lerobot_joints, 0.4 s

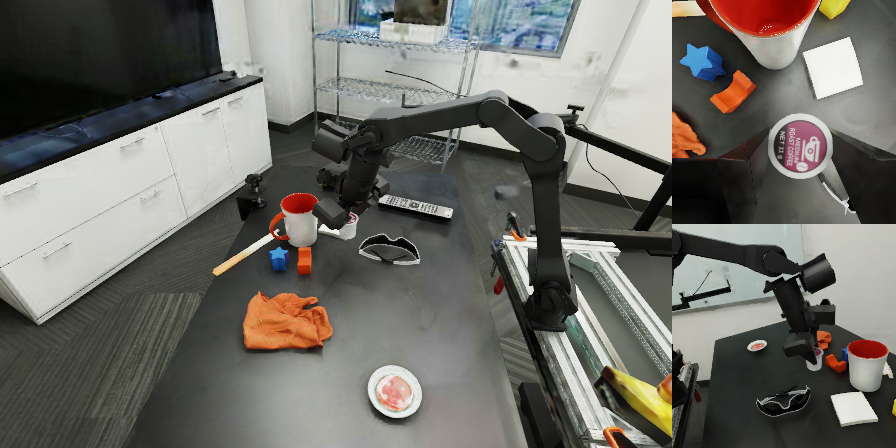R joints -19 111 91 -54 6 18, 400 -157 106, 22 -18 -96, -61 -79 1, 44. Camera 366 475 581, 7 -79 -61, -100 -9 0
{"j1.pos": -19.2, "j2.pos": 110.9, "j3.pos": 90.8, "j4.pos": -54.2, "j5.pos": 5.6, "j6.pos": 17.5, "grip.pos": 51}

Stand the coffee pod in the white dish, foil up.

{"j1.pos": 4.3, "j2.pos": 102.7, "j3.pos": 75.7, "j4.pos": -46.9, "j5.pos": 0.6, "j6.pos": -0.4, "grip.pos": 45}
